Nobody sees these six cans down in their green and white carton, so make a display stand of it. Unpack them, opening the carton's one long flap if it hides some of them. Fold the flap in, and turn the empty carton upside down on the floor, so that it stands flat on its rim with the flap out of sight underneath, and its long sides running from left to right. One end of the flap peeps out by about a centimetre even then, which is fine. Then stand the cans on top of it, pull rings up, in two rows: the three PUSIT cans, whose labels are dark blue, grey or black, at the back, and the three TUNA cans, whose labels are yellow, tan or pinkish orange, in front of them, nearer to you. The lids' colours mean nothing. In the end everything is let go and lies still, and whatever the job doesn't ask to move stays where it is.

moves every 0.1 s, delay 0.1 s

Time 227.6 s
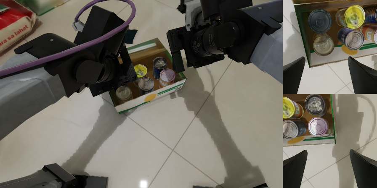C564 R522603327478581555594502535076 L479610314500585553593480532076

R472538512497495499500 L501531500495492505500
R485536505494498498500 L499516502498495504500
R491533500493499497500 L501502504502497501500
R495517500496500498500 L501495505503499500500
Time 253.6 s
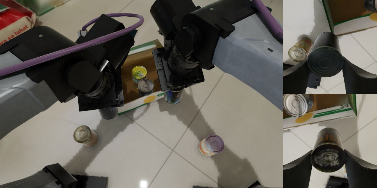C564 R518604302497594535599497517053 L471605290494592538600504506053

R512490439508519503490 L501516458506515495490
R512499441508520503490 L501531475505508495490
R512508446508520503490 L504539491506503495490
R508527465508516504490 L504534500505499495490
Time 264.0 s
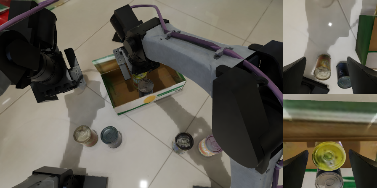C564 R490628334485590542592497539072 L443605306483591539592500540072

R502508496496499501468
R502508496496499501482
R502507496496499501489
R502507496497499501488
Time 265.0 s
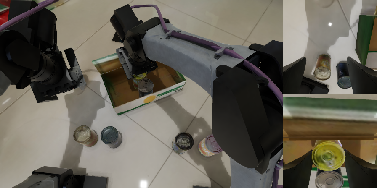C564 R491626332487592538592497539053 L443605306483591539592500540072

R493434509501499504490
R495425507502499504490
R496425506502499505490
R514449492502498504490
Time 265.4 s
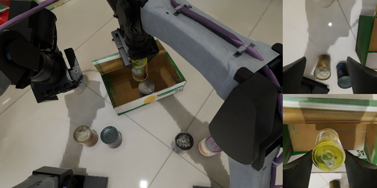C564 R491603333488592537592497539053 L443605306483591539592500540072

R530472478502497504490
R548490461499497502490 L515497514
R554489453500496503490 L530495528
R553489452502495504490 L542495539
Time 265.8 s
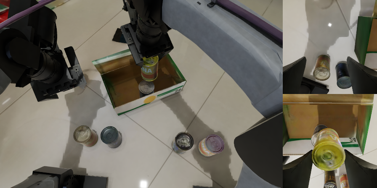C564 R505600324488592537592496539053 L446603310485590540592499538072

R552494451501494504490 L544499540498498501500
R551499452500494504490 L543499539498497502500
R551502452500494503490 L542498539499496502500
R549503453501493503490 L543499539499496502500
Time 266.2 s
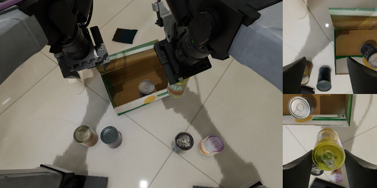C564 R524599308487592537592497540053 L461601324486591540593499536072

R548503453501492504490 L543499540499496502500
R547503453501492504490 L532502545499496502500
R547505451500491503490 L521505550500496502500
R545507451499490503490 L504519546499497503500
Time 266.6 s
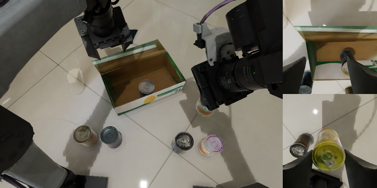C564 R544600292486591539592497540053 L473599340487591540593498537072

R544507453500489503490 L493533540498498503500
R541513455501488504490 L489543524498498503500
R539519457502486504490 L491547511497499503500
R524538470502485504490 L501536485495501504500
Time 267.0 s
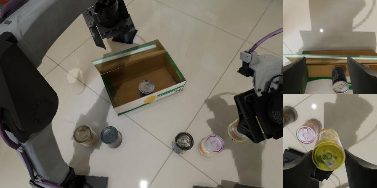C564 R563603275487592536593498538053 L473607352486589543592495539072

R510553484503485504490 L506524470493501504500
R497554495504486505490 L509507465496500503500
R492547498503490505490 L514491464
R490532500503493505490 L514488463
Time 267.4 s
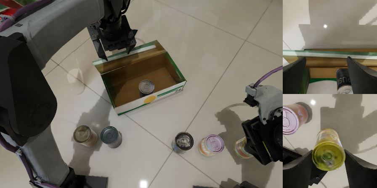C564 R568621271484592535588497547053 L474613343485591538593500537072

R490523500502496505490 L512494463501498502500
R490518499502497505490 L510508463499497502500
R490517498501498506490 L509518465499497503500
R490510499501498506490 L507526471499497503500
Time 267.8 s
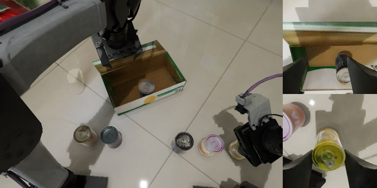C564 R567628270483592535587497549053 L479612333486591539593499536072

R492503502502498505490 L506529476500497502500
R492502502502498505490 L502521483500497502500
R492502502502498505490 L499511488500497503500
R492502501502498505490 L516493485501497502500
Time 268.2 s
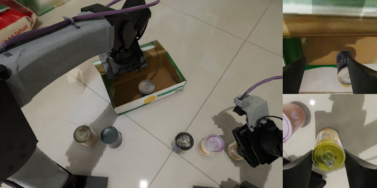C564 R567628270483592535587497549053 L481619328485591538593500537072

R492502501502499505490 L534481479501498502500
R492502501502499505490 L544479479
R492502501502499505490 L544484487504497500500
R492502501502499505490 L526508491501495503500
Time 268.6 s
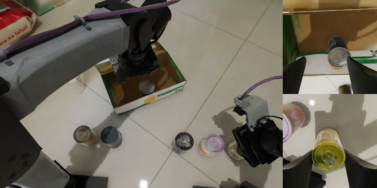C564 R567628271483592535587497549053 L493611322488591540594498535072

R492502501502499505490 L513527493498495505500
R492502500501499505490 L504523496498495505500
R494501500501499504490 L502512498500497503500
R496501499 L500508497501498503500
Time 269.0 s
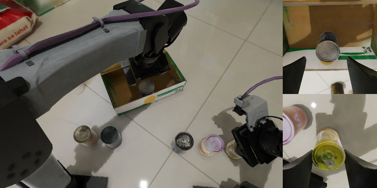C564 R566628271480591537587499549053 L497614321486591538593499538072

R497501499 L500508497501498504500
R498501499 L499509496500498504500
R498501499 L499509496500499504500
R498501499 L498509496499499504500
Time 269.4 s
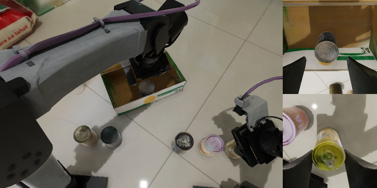C564 R566628271480591537587499549053 L497614321486591539592498538072

R498501499 L498509496499499504500
R498501499 L498509496499499504500
R498501499 L499509496499499504500
R498501499 L499509496499499504500
R498501499 L498509496499499504500
R499501499 L498509496499499504500
R499501499 L498509496499499504500
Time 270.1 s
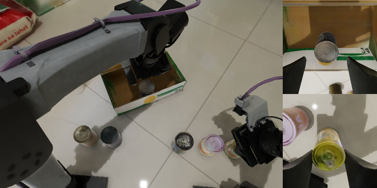C564 R566628271479590537587499550053 L497614321485591540592498539072

R499501499 L498509496499500504500
R499501499499500500520 L501515492499500503500
R499501498499500500520 L503522489499500503500
R500482499499500500515 L502529489498500504500
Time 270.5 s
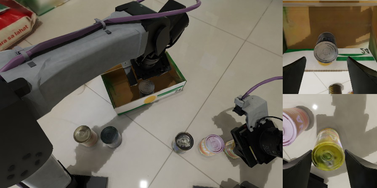C564 R565628271479590537587500550071 L498615321486590540592498538072

R501462500 L499530491498499504500
R504451507 L497532494498499504500
R508451514505500497500 L496535494498499504500
R506463511503500497500 L494537492497499506500
